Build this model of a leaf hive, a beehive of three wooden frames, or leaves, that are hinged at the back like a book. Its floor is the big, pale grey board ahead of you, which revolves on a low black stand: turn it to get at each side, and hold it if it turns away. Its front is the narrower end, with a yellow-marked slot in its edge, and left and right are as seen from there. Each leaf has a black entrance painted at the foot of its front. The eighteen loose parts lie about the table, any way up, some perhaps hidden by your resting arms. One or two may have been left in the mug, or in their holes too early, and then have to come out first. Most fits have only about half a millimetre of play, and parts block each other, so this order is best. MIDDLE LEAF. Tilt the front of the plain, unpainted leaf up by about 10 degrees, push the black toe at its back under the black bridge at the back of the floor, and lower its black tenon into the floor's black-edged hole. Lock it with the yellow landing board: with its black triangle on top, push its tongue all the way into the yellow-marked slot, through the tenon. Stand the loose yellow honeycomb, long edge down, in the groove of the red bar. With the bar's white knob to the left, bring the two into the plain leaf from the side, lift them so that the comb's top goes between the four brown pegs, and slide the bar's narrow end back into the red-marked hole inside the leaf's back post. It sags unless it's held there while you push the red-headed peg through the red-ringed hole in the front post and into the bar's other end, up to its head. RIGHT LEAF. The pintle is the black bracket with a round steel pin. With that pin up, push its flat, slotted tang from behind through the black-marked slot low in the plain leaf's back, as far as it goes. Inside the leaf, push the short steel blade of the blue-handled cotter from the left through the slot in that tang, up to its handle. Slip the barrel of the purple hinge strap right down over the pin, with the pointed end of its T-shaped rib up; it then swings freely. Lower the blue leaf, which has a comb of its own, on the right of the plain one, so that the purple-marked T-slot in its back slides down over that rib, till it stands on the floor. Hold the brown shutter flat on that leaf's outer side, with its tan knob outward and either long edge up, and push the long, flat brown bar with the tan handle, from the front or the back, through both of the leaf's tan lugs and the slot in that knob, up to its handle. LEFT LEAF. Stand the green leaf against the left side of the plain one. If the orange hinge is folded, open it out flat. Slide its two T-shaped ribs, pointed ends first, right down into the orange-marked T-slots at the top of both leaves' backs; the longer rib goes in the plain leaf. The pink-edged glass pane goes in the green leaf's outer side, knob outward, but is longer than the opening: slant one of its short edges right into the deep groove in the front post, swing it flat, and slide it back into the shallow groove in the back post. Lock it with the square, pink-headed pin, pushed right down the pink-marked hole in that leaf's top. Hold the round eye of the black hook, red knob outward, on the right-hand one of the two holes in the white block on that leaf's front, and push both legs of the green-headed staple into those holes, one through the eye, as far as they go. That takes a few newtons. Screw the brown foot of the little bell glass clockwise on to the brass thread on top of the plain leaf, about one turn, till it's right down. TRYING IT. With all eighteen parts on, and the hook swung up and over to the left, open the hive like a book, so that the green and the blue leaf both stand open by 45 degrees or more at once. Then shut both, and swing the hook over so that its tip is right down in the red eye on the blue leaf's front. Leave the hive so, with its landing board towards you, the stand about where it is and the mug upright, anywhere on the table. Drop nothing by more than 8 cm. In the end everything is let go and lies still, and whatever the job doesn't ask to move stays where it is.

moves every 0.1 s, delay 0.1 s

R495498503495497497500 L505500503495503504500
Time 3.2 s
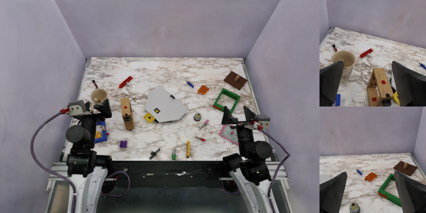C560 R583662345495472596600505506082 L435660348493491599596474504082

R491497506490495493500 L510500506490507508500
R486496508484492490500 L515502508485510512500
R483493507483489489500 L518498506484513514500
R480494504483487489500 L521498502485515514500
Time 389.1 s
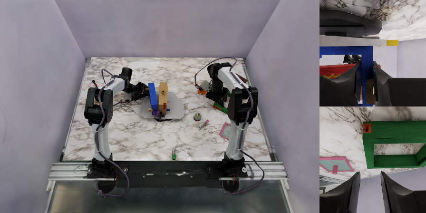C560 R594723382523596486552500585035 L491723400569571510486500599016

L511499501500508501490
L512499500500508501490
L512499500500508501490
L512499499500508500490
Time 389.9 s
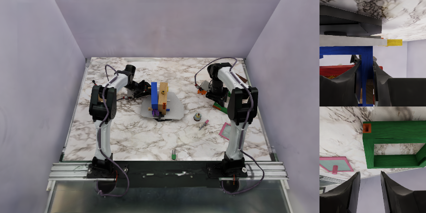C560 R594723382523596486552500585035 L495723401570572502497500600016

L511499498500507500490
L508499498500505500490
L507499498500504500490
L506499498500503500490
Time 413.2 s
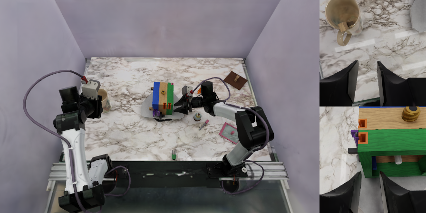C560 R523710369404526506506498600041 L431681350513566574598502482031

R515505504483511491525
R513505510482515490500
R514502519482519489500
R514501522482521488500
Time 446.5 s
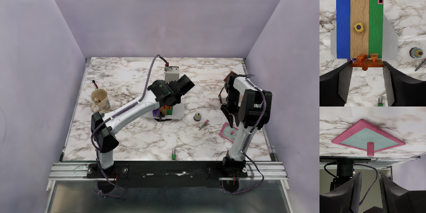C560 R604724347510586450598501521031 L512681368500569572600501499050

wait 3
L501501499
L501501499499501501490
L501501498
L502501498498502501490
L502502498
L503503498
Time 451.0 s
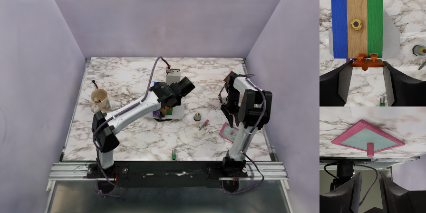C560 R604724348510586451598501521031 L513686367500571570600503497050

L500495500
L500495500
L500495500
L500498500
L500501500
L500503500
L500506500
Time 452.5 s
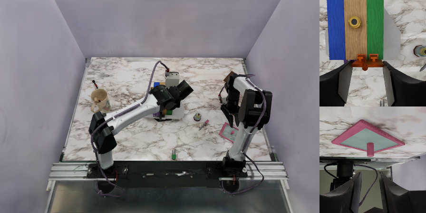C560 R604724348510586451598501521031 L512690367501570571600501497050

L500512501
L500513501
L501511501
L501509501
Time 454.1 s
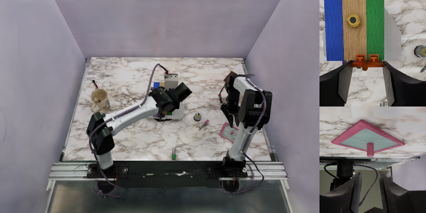C560 R604724348510586451598501521031 L512693367502569572600500497050

L501511500
L501511500
L501511500
L501511500
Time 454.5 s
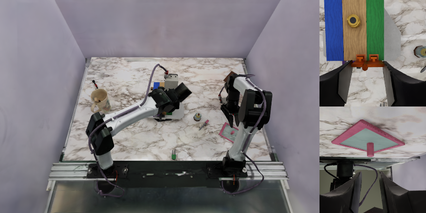C560 R604724348510586451598501521031 L512692367503569573600500497050

L501511500
L501511500
L501511500
L501511500
L501506500
L500502500500500500490
L500502500
L500502500
L500502500
L500502500
L501503500
L500502500
L501502500
L500502500
L500502500
L501502500
L500502500
L500502500
L500502500
L500502500
hold
L500502500499500501514
L500502500499500501508
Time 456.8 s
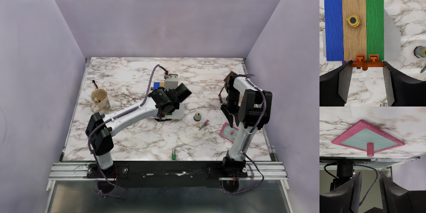C560 R604724348510586451598501521031 L512692367503569573600500497050

L500502500499500501508
L499503499
L498503499
L498503499
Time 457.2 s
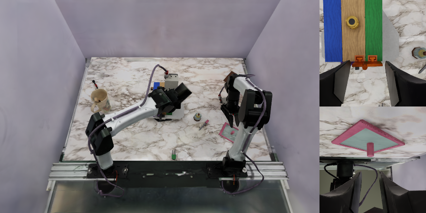C560 R604724348510586451598501521031 L513692367503568573600498497059

L498503499
L497501499
L498499499
L498497499
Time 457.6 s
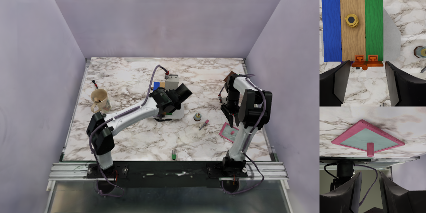C560 R604724348510586451598501521031 L512694367502569572600500497059

L500496500
L501496501
L501496501
L502496502
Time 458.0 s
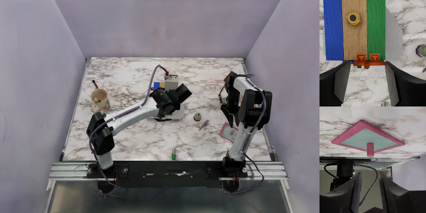C560 R604724348510586451598501521031 L512694367502570572600501497059

L501498501
L501498501
hold
hold
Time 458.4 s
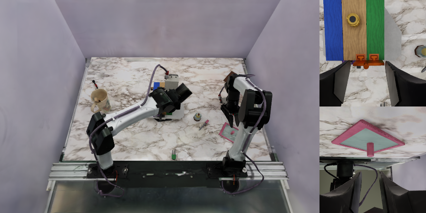C560 R604724348510586451598501521031 L512693367502569572600501497059

R500503499
R501506498
R501509497
R500511497
R500513495
R500514494
R501515494
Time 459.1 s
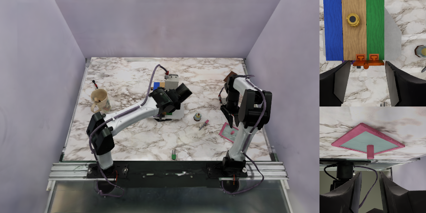C560 R604726347510587451598501521031 L512693367502569572600501497059

R501514495
R501514495
R501515494
R502515492
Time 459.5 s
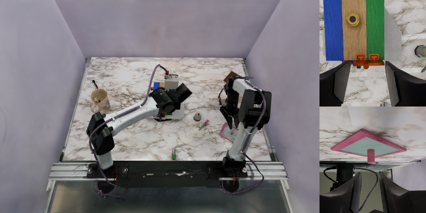C560 R603728347510587451598500521031 L512693367502569572600501497059

R502513493
R502513494
R503513494
R503513493
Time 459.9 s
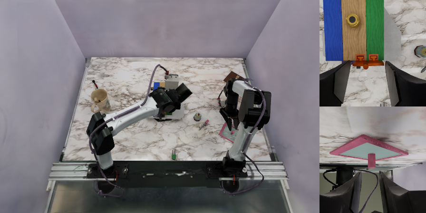C560 R603731346510587451598501521031 L512693367502569572600500497059

R503514492
R503514492
R503513493
R503511494
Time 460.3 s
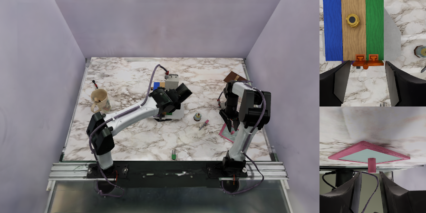C560 R604733344510587451598501521031 L513693367502569572600500497059

R503508496
R502507496
R502506495
R502506495
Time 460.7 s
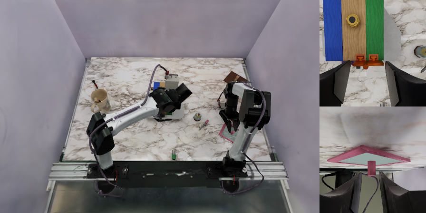C560 R604734344510587452598501521031 L513693367502569572600500497059

R502504495
R502503498
R502502499
hold
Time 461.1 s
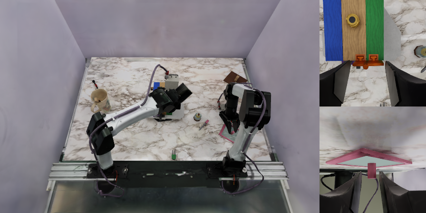C560 R604735343510587451598501521031 L513693367502569572600500497059

hold
hold
hold
hold
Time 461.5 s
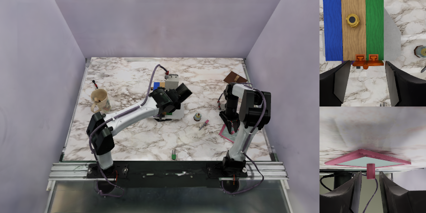C560 R604735343510587451598501522031 L513693367502569572600500497059

R500500499499501500469
R499500499499501500469
R499500499499501500481
R499500499499501500487
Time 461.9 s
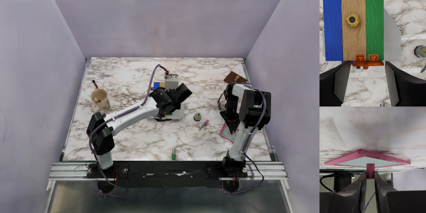C560 R605735343510587451598501522014 L513693367502569572600500497059

R499500499499501500487
R499500499499501500487
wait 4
L499500500500500500509
L500500500500500500509
L500500500500500500507
hold
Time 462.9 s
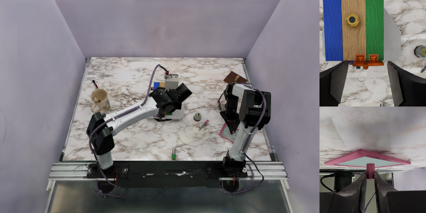C560 R604735343510586451598500521014 L513693367502569572600500497067

hold
hold
R500493501 L499495494
R500486501 L499490489
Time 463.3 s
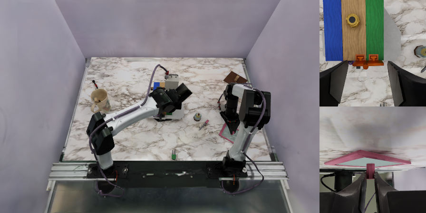C560 R604735343510586450598501521014 L513693367502569572600500497067

R500474501 L498483482
R500463501 L498476475
R501459507506496501490 L493470480
R502456511511492501490 L485469487501498498500
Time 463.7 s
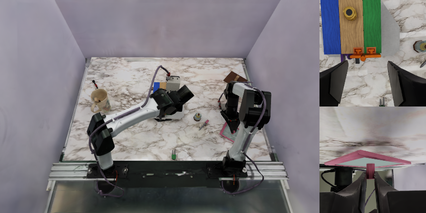C560 R604731343510585448598501521014 L514691362503571571600501494067

R500461515516489503490 L471467499501497496500
R498468517518486505490 L461466507500497495500
R497477515516487505490 L462469510500498494500
R493484516515486507490 L457477510498500496500
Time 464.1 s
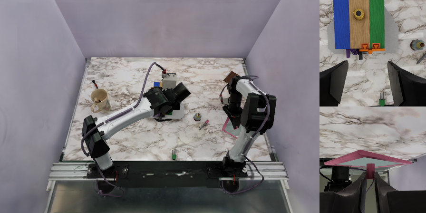C560 R605722346511591460596500528014 L507682363504569573600495499067

R489488519516486509490 L457486506496503499500
R487489521517486510490 L457494504495505501500
R485491522519487511490 L455498503494505502500
R484492522519487512490 L454499500494506502500
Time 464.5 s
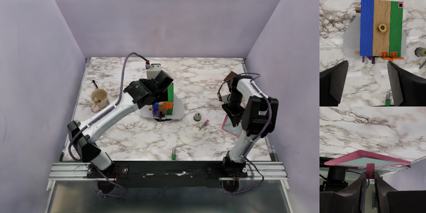C560 R603721349507594468593506537014 L493676368505569572600492501067

R483494521519487512490 L456500498495507501500
R481495520518486513490 L456502495495508501500
R480496519518486513490 L456503493495509501500
R479495520518486513490 L459503494496509501500
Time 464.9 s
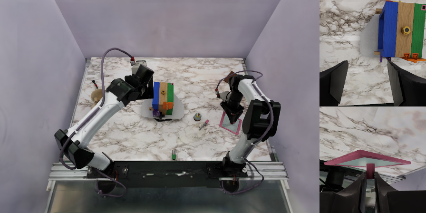C560 R599720353499598479588511545014 L477676368505572569600493500067

R479494521519486513490 L460504492497509501500
R478494521520486513490 L461505490497510501500
R478493521520486513490 L462505488498510501500
R477492521520486513490 L463504486499511500500
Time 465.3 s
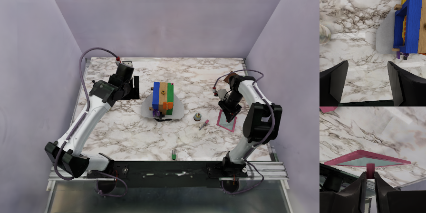C560 R595720355489599488582515554014 L462676367505574567600495499067

R477491523521485513490 L464505484500511500500
R476491523521485513490 L465506483501512500500
R476490523521485513490 L467507481502512501500
R475488523521485513490 L469508480503513501500
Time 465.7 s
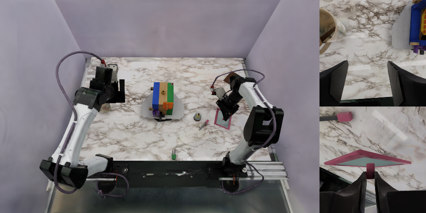C560 R590720358480598496575518564014 L447677362505574567600496497067

R475487524522485513490 L471508480504513501500
R475486523522485513490 L472508478507513501500
R474485522523485513490 L474508477508514502500
R474484522523485513490 L477509476510515503500
